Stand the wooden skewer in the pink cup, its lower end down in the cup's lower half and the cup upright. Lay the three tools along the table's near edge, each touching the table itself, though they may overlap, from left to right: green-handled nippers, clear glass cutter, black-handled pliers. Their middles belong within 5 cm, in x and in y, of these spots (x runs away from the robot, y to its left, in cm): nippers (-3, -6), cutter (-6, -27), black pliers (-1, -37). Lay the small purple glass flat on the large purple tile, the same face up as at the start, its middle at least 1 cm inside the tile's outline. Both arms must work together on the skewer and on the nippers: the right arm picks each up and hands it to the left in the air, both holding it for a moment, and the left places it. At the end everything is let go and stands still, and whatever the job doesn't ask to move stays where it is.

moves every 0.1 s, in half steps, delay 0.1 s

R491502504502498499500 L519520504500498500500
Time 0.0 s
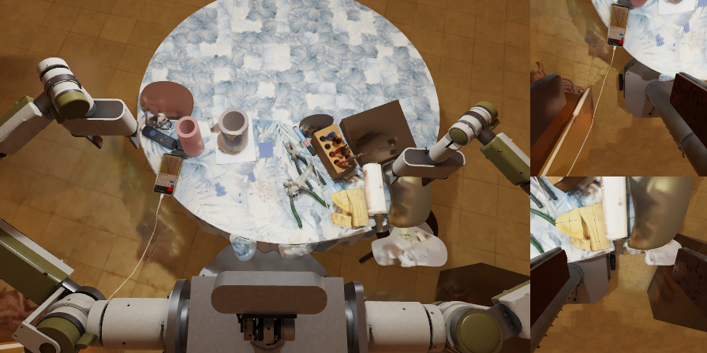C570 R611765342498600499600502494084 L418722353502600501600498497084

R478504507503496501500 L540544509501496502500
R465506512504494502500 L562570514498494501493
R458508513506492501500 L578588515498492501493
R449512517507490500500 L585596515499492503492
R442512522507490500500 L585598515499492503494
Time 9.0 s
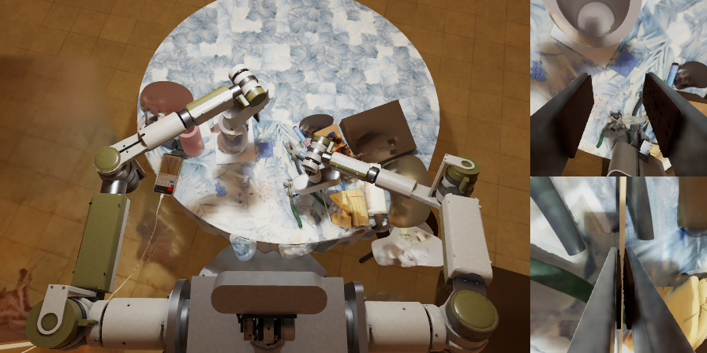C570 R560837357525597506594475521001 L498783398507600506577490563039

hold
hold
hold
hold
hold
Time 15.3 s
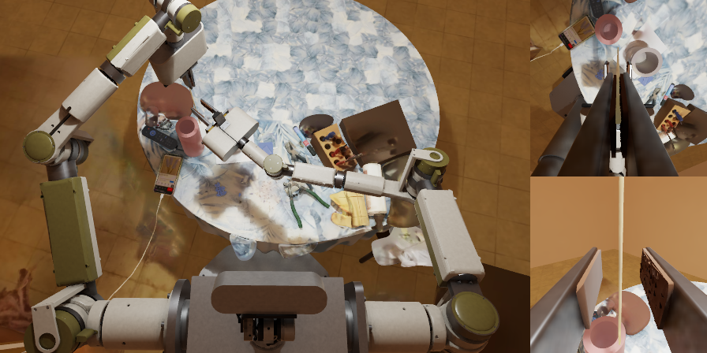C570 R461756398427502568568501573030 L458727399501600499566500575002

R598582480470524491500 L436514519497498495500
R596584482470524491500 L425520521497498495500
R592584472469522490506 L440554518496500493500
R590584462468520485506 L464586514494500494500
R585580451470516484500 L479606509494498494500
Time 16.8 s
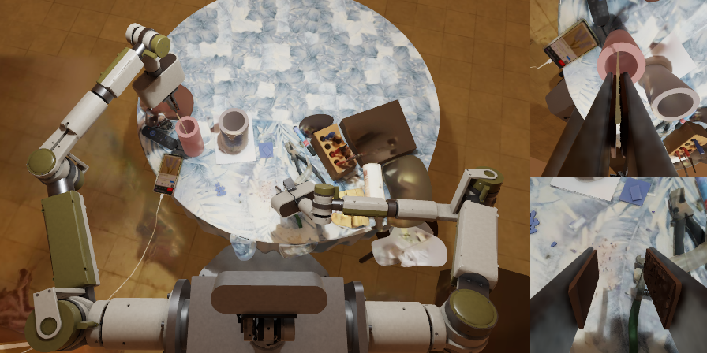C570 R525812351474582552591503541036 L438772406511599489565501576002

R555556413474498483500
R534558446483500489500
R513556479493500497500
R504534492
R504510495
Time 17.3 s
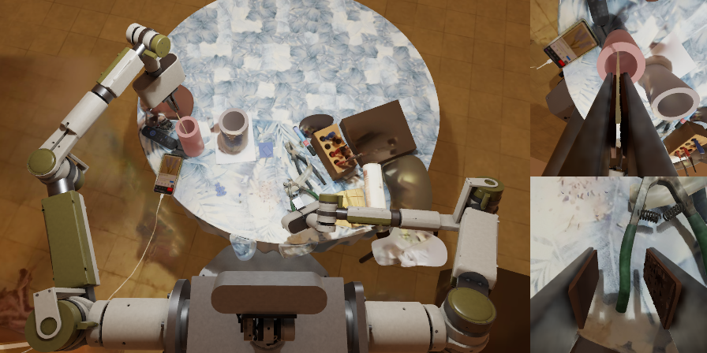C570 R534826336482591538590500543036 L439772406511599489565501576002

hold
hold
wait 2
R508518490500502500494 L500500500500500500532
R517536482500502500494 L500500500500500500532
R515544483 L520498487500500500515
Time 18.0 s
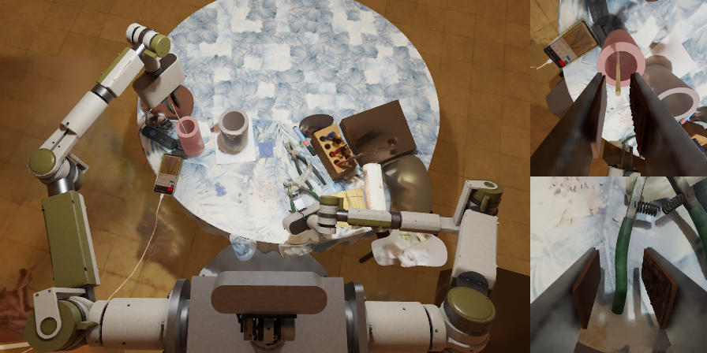C570 R536829335482590539591500542032 L439772406511599489565501576025

R509542492 L542498472
R504530495 L567504453499500498500
R502516496 L581510438
R502510499 L581522427497500495500
R500508500 L576534423496500493500
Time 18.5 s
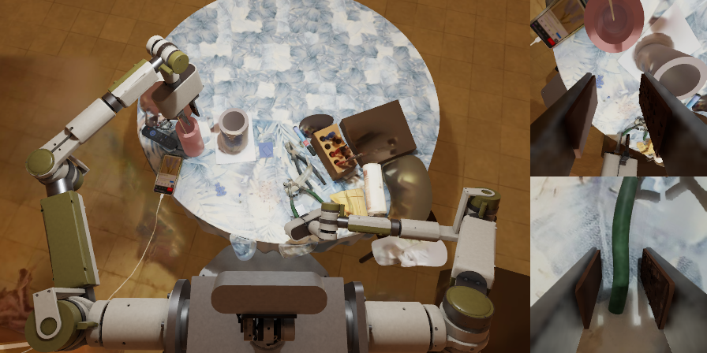C570 R537836333482591538591500542031 L454773395511599490565500576033

R500504500500502500469 L566544419493498493500
R500500500500500500469 L564550416493498493500
R500500500500500500486 L563554417493498493500
R500500500500500500486 L563554417493498493500
R499500498500500500486 L561552416494498492500
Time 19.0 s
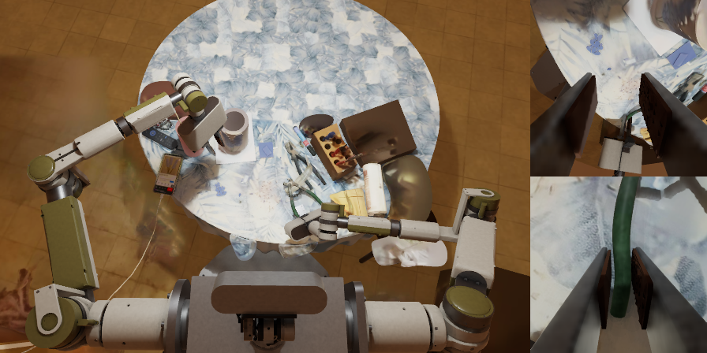C570 R537837333482591538591500541015 L473785374519597484563500577033

L561552416494498492500
L559552419493498493500
L559550422494498494500
L545538438495498496500
L532526457495500496500
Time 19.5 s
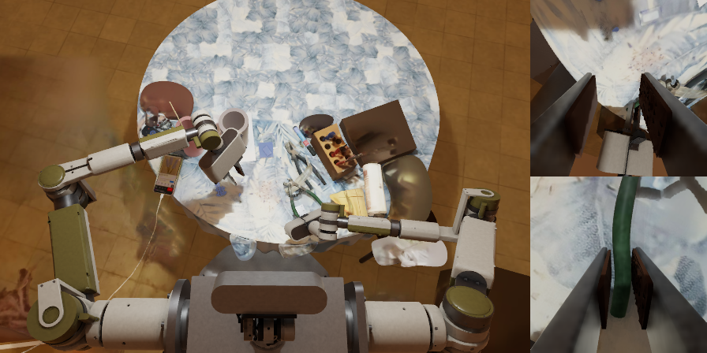C570 R537837333482591539591500541015 L488798354525595480561500579033

L516514480
L503504493
hold
hold
R498478501
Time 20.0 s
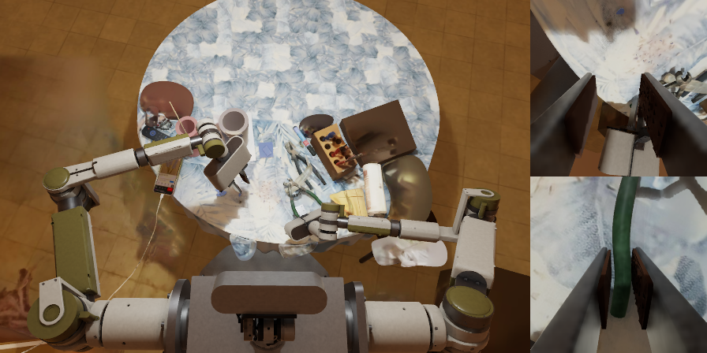C570 R537837333482591539591500541015 L491801350526594478561501579033

R497456502500498500490
R477442506498486497490
R460434512498478494490
R441444520497468492490
R429460523496462491490
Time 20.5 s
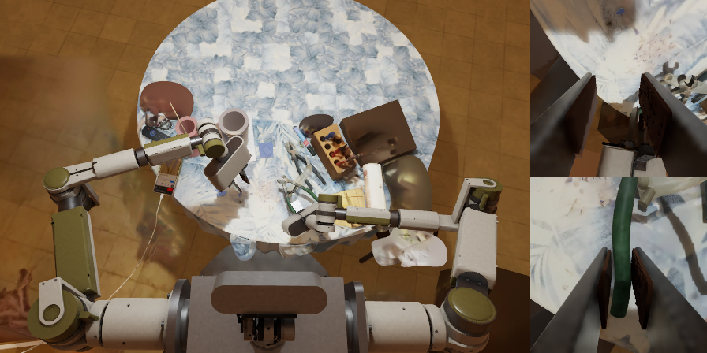C570 R533826334482592534586498552015 L491801350526594478561501579033

R425466524494460492490
R425468521494460492490
R425470521496460491490
R425470521496460491490
R439476517496468493490
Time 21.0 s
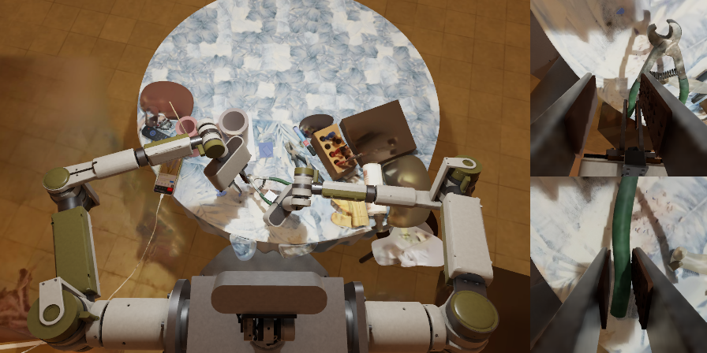C570 R514818339480596521560495580015 L491801350526594478561501579033

R451480513497476495490
R476490507499488496490
R492496503
hold
hold
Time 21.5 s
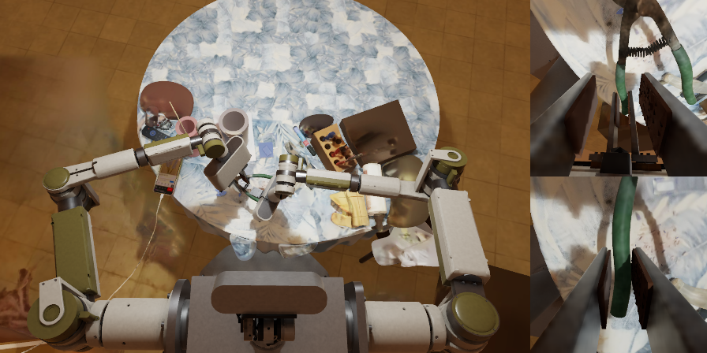C570 R506815341481597516547494588015 L491801350526594478561501579033

hold
L504520499
L508538497
L510548493
L510552493
L509544492
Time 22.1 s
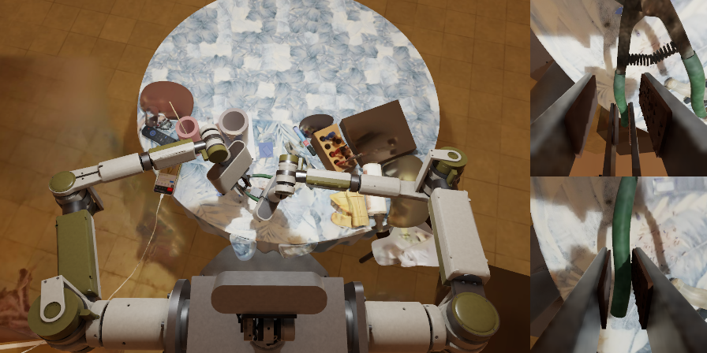C570 R506815341481597516547494588015 L492808350526594479561501579033

L509534492
L506518494500500500468
L502506496500500500468
L500500500500500500488
L500500500500498500488
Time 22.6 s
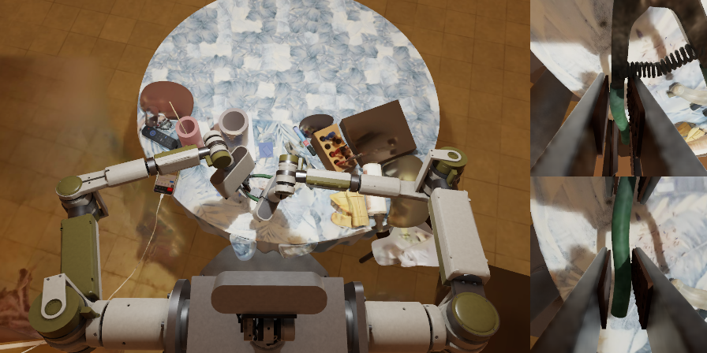C570 R506815341481597517546494588015 L494814349527594479562500579013

L500500500500498500488
hold
hold
hold
hold
R500500500498500501518
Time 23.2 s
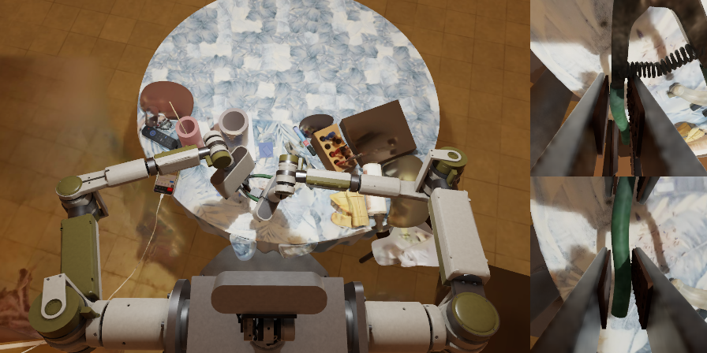C570 R506815341481597517547494588015 L494814349527594479561500579013

R500498500500500500518
R516480492500500500509
R531464482500502500500
R549472501498528501500 L480512484
R557484520496554501500 L460524469501502502490
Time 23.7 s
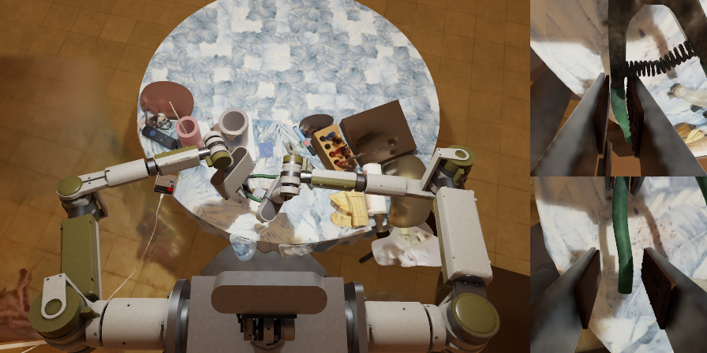C570 R510810339481597517552495585032 L493815348527594479561500580013

R552500530493562500507 L434540448502500506490
R542508537494564502507 L419550434500500507490
R539512537496566501505 L426560439
R536512536496564501500 L439564452501500504490
R535512534494564502505 L464560471
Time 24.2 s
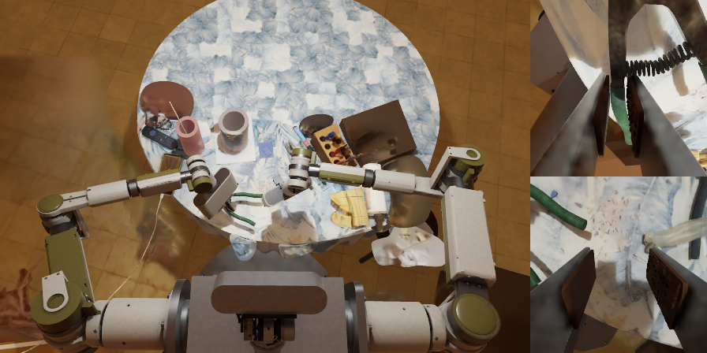C570 R522811347491598520591500540041 L477827334522595480561503579013

R537512533493566500500 L486554486
R537512533493566500505 L497534495
R535512534494564502500 L501518497
R536512536494566502500 L500510500
R538514535493566500500 L499506498
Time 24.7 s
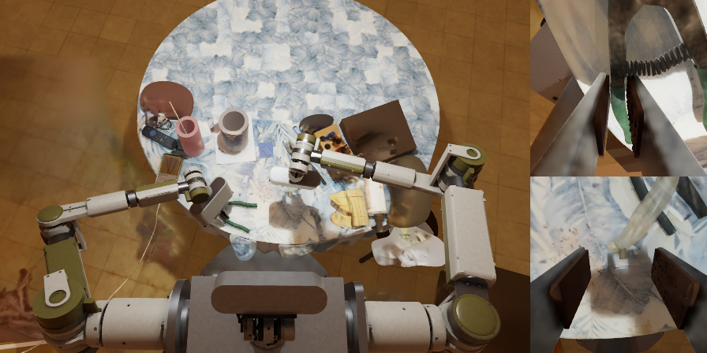C570 R531814356501599517599501484049 L473836332521596480561503579013

R536528536493562500507
R535540534496558501507
R522548519497532499500
R509550506498510501500
R502530499
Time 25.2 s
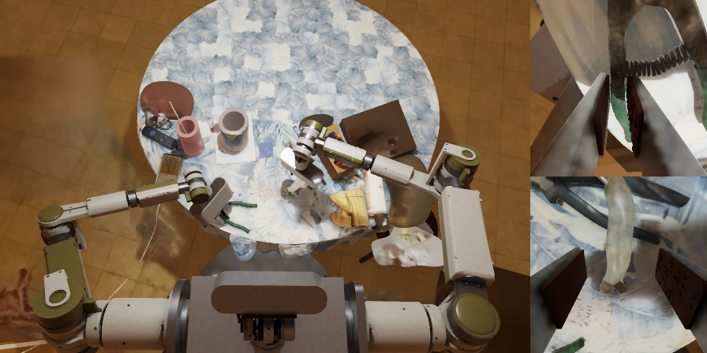C570 R540823364508599510577500437055 L473836332522596480561503579013

R501510497
hold
hold
R498518501500502500494 L500500500500500500519
R497538499500504500494 L502500499500500500519
